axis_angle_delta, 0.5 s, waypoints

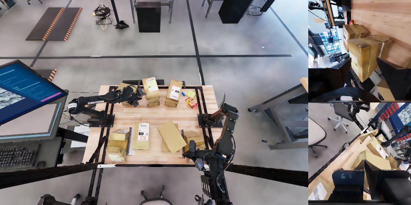R -293 -175 278, 1 81 -59, 69 42 59, 0. L 140 106 241, 39 -72 -58, -12 58 -80, 62. Camera -302 8 1051, 43 1 -90, 0 -100 -1

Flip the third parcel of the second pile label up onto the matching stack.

right position: 0.1 2.3 -2.7; rotation: 0.44 -0.38 0.81 0.5
left position: -2.7 0.3 0.4; rotation: 0.27 0.78 0.57 6.8; gripper: 6.3
